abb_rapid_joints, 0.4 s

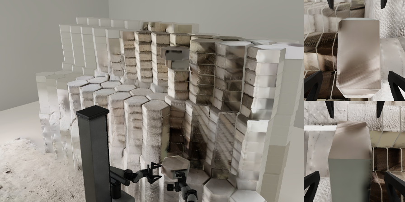R joints 32 123 54 -126 14 -30 18, 507 -96 555, 47 88 -1, 1 1 100, 90. L joints 53 122 92 -146 29 22 10, 489 36 556, 79 -62 1, 2 0 -100, 90. Torso joints 12. Base. Camera -871 -1053 1740, 71 61 -34, 65 -76 0
T_ROB_R: MoveAbsJ [32.3,122.6,53.9,-125.9,13.6,-30.4,18.2], vmax, fine, tool0;
T_ROB_R: g_MoveTo 89.8;
T_ROB_L: MoveAbsJ [53.4,121.7,92.2,-145.8,28.6,21.9,10.1], vmax, fine, tool0;
T_ROB_L: g_MoveTo 90.0;
Set_torso [11.8];
Set_base [0.0,0.0,0.0];

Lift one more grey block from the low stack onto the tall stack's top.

T_ROB_R: MoveAbsJ [38.2,123.1,61.1,-123.1,14.8,-30.4,15.9], vmax, fine, tool0;
T_ROB_L: MoveAbsJ [52.3,122.6,89.7,-145.2,29.2,21.9,11.4], vmax, fine, tool0;
T_ROB_L: g_MoveTo 89.7;
Set_base [0.2,-0.2,0.0];
